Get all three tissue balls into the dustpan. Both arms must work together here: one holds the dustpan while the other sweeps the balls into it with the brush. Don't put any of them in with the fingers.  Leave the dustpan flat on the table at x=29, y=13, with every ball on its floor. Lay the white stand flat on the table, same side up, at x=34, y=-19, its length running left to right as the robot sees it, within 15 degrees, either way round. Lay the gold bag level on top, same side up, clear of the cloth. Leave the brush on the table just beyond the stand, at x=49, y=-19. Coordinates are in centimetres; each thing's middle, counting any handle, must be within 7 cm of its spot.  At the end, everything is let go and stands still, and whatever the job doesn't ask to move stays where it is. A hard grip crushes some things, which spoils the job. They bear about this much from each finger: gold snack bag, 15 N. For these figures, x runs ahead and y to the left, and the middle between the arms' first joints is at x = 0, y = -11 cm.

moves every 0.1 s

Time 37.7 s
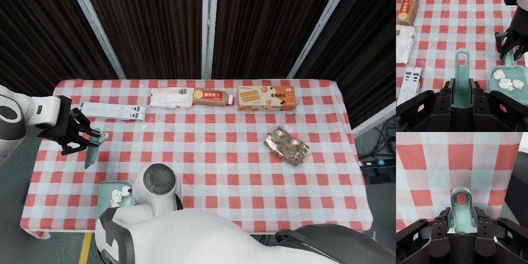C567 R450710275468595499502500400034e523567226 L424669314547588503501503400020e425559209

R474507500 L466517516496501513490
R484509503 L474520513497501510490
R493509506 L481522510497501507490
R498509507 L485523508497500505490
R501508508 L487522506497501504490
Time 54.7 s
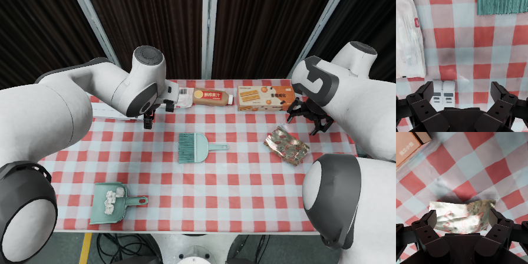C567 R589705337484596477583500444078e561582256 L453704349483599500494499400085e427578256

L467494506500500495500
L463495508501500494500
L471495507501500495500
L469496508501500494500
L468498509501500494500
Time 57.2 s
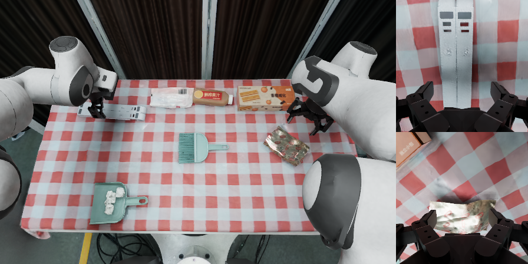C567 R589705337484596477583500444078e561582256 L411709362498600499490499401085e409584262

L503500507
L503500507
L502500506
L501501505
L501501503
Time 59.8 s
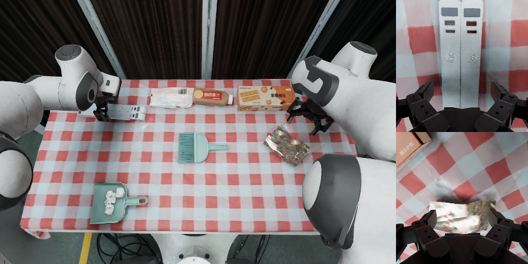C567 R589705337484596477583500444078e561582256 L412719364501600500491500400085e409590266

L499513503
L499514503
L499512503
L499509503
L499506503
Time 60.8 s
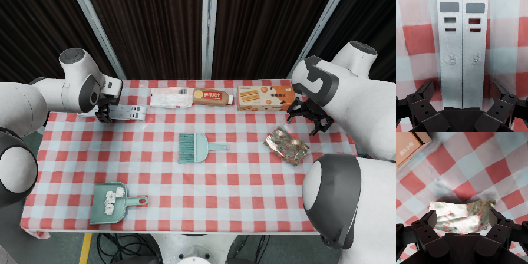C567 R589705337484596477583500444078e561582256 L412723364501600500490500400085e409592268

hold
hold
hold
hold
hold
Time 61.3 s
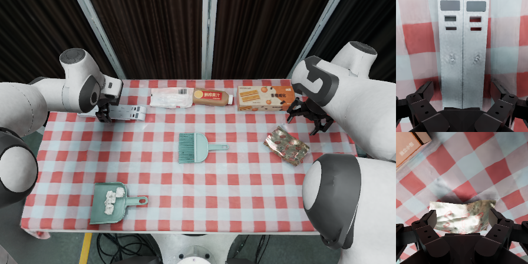C567 R589705337484596477583500444078e561582256 L412723364500600500491500400085e409593268

L501499499500500500460
L500499499500500500460
L501499499500500500460
L501499499500500500460
L501499499500500500460
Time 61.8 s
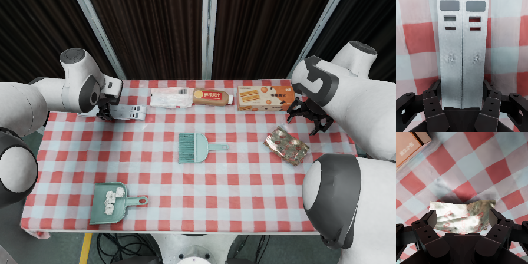C567 R589705337484596477583500444078e561582256 L412723365500600500491500400056e409593268

L501500499500501500460
L501500499500501500460
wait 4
L494490495
L488481491
R501505499 L497473481
R501510499 L506467471499500500490
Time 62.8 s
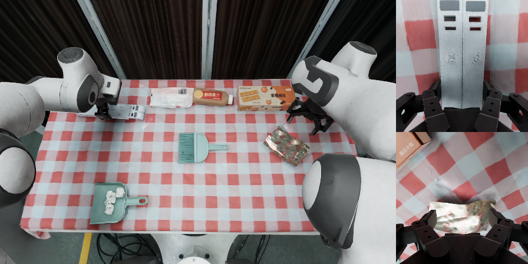C567 R589706337484596476583500444078e561583257 L411721364500600500491500400056e409591267

R501513499500501500500 L515466465
R501518500 L526469462
R501521501 L533474460499498499490
R501523502501502500500 L537478460499497499490
R501518502 L529483468500497499490
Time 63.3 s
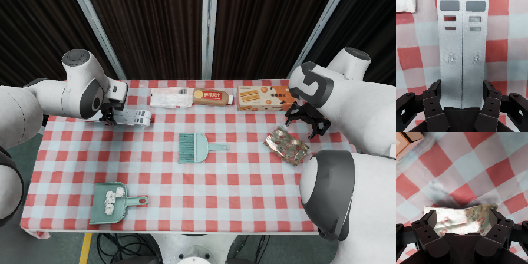C567 R589711336485596475583499444078e561585259 L419714355499600499489499401056e412582260

R500517503 L530485469500496499490
R500515504 L531486469500496499490
R500515504502502501500 L535486467500496498490
R500512504502502501500 L528487472500496498490
R500512504502502501500 L530487471501496498490
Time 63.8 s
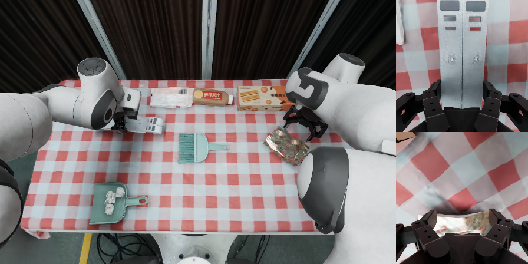C567 R589717336485595474583498444078e562588261 L432711345498600499490499400056e417577254

R500513504503502501500 L532487470501496498490
R499514505503502502500 L536488467500496498490
R499511504503501502500 L529488471500496498490
R499508502 L531489471500496498490
R498506500 L532490470500496498490
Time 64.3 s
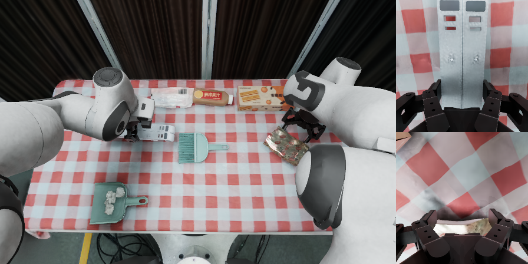C567 R589721336485596475582498443078e562589262 L444710336498600500491500400056e422573250

R497504499 L535491467500495498490
R497503499 L528492472500496498490
R496502496 L530491472500496498490
R496502493 L531491471500496498490
R495502490 L535491469500495498490
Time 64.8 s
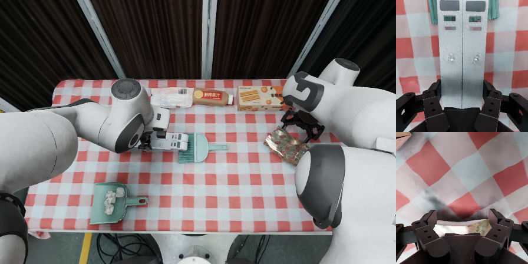C567 R588722335485596475582498443078e562589263 L456710328498600500492500400056e426571246

R495501491 L528492473500495498490
R495499491502503501500 L529492472500495498490
R495497492502505501500 L530492471500496498490
R495496492503507501500 L534492469500496498490
R496496492503506501500 L527492474500496498490
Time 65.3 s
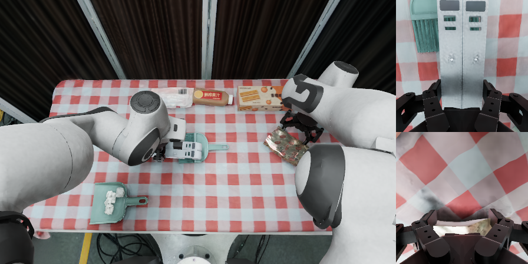C567 R588723334484595475580498441078e562589263 L469710319499600500493500400056e430569243

R496495490503507501500 L528492473500496498490
R497493489503509501500 L529493472500495498490
R497492487503510501500 L533494470500495498490
R498492488502509501500 L526494474500495499490
R499492487502510501500 L528495474500496499490
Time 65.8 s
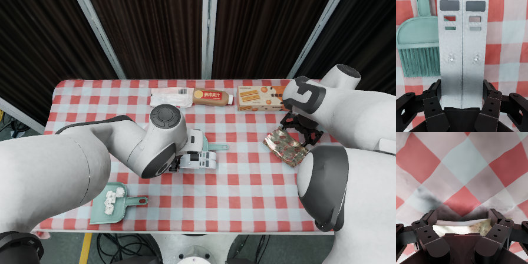C567 R587723333482595476575498434078e562588261 L481710310499600500495500400056e434568240

R499493487502511501500 L529497473500496499490
R499493486503512501500 L532498471500496499490
R499494487503510501500 L525498476500496499490
R498493486503510500500 L526500476500496499490
R498493485502511500500 L527502476500496499490
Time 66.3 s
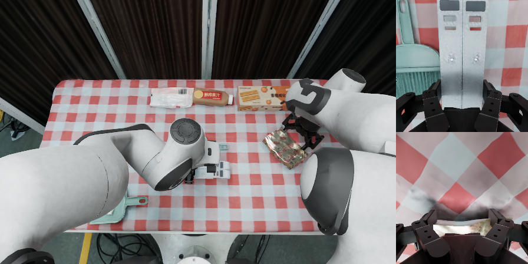C567 R587723331479595479567498426078e562586260 L493711301500600499497499400056e437568239

R497493485502513500500 L531505474500497499490
R497493486502510500500 L525505479
R498493486503511500500 L526508479500498500490
R497493486503511500500 L525510482
R497494486503511500500 L525512483
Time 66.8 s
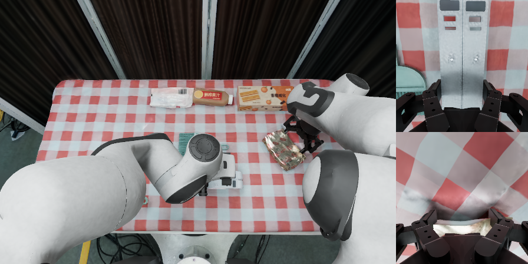C567 R586723329477596482558498419078e562585258 L502712293500600500498500400056e441568238

R497494486502510500500 L524512485500497500490
R498493488502507500500 L516509492
R498495489502507500500 L510512499
R498496489502507500500 L504514505
R498497489502507500500 L502515508
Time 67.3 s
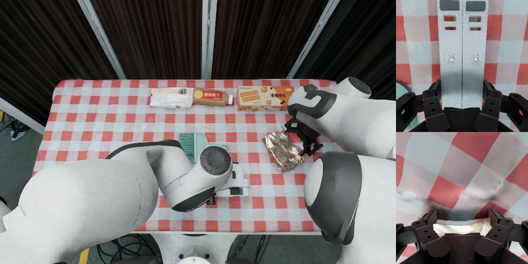C567 R586723327476596483550498414078e562583257 L508716287500600500499500400056e444570240

R498497489502507500500 L502516507
R498497490503507500500 L504515506
R498497490503506500500 L505514506
R498496490503506500500 L505513506
R498496489502506500500 L504512506
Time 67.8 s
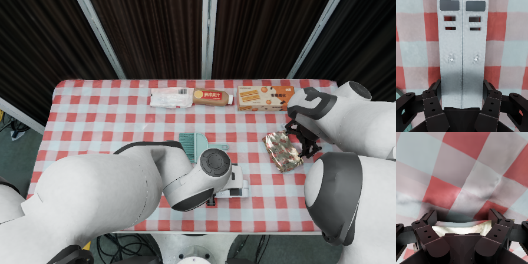C567 R585724326475596485545498411078e562583257 L508721286500600500499500400056e446572243

R499495490502505500500 L503509507
R499495491502503500500 L503506507
R500495492502502500500 L502503508
R500495492502502500500 L502502508
R499495492 L502502508
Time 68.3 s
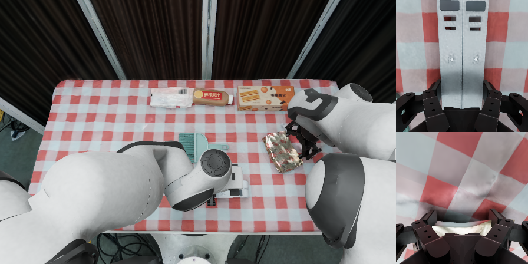C567 R585724324475596487542499409078e562582256 L508722286500600499499499400056e446573244

R499495494 L502502507
R499496497 L502502506
L501502504
L501502502
R501503502
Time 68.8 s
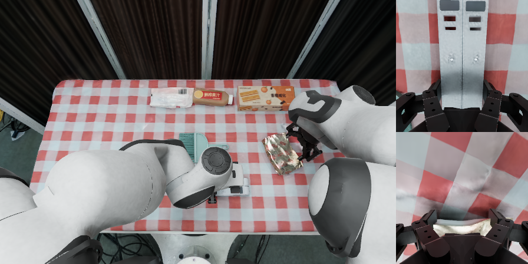C567 R585722323475596488541500409078e562580254 L509723288500600500501500400056e447574245

R501503502
R501503502
R501503502 L499498499
R501503502 L499498499
R501503502 L499498499
R501503502 L499498499
R501503502 L499498499
